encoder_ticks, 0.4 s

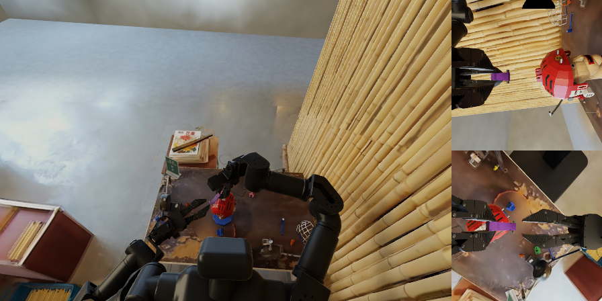R joints -110 -31 92 -106 -30 35 77, 428 27 336, -1 24 -97, 76 63 15, 18. L joints 31 50 11 -149 -141 -9 15, 378 94 321, 60 -80 5, 78 60 15, 26. Camera -99 -3 1261, 66 1 -75, 5 -100 2
799,1690,3095,837,1701,2449,2919,18,2406,2618,2175,358,440,1942,2216,26

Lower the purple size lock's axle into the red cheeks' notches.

799,1690,3095,837,1701,2449,2919,0,2453,2628,2212,356,448,1971,2221,27
